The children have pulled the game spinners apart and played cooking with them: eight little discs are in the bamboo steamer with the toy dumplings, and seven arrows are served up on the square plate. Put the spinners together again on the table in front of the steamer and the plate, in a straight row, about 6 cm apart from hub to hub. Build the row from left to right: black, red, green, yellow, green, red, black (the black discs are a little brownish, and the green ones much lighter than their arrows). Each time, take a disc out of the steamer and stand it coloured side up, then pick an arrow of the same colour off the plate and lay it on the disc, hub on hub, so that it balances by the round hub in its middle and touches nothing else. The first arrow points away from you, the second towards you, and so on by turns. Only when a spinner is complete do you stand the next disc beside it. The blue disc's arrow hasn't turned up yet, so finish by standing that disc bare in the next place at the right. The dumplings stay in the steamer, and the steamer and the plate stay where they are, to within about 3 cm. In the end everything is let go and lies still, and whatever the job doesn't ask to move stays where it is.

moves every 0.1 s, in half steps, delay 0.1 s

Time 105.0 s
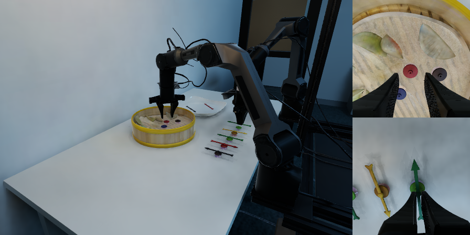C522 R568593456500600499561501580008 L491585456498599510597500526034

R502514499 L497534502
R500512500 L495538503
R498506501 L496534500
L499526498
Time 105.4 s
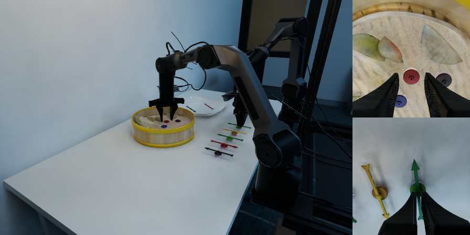C522 R569595455500600499561500580008 L490589456498599510597500526034

L501516497
L501510497
L501506497
L501506497
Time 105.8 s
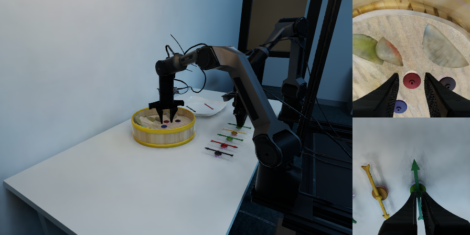C522 R569595455500600499561500580008 L490591456498599510597500526034

L501506497
L501506497
L499504498
hold
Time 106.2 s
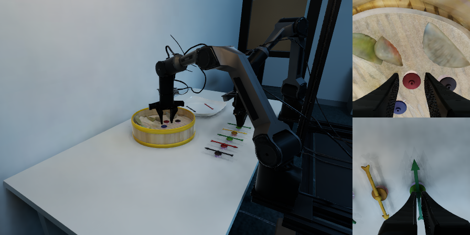C522 R568595455500600500560500580008 L491592456498599510597499526034

hold
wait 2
R500500500500500500514 L500500500500500500495
R500500500500502500513 L500500500500500500495
R500500500502500499508 L500500500500500500492
